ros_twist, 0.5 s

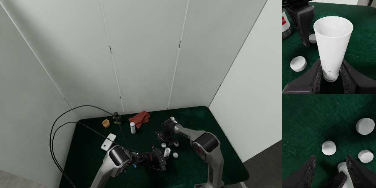R 313 -142 62, -2 -1 -100, -54 -84 2, 56. L 230 -135 47, 24 -87 -43, -96 -27 0, 31. Camera -80 37 975, 70 -4 -71, -8 -100 -3

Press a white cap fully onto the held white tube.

right_twist: {linear: {x: -0.004, y: 0.004, z: -0.085}, angular: {x: -0.01, y: -0.01, z: 0.02}}
right_gripper: {position: 0.056}
left_twist: {linear: {x: 0.000, y: 0.000, z: 0.000}, angular: {x: 0.00, y: 0.00, z: 0.00}}
left_gripper: {position: 0.000}
